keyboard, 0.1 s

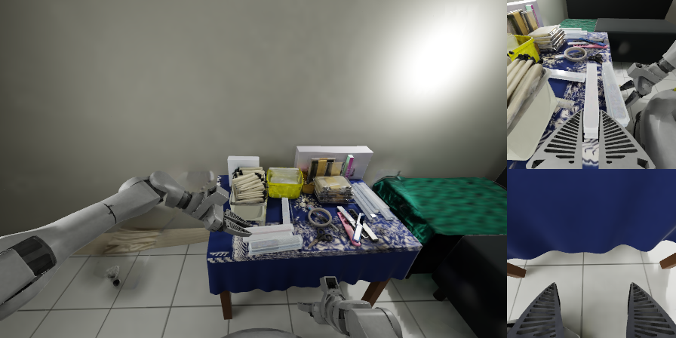R 236 851 380, -3 87 49, 100 3 2, 119. L -23 576 506, 76 64 9, 12 0 -99, 27. Base. Camera 633, 0 53 85, 100 0 0

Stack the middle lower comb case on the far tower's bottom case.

L> f4 x7
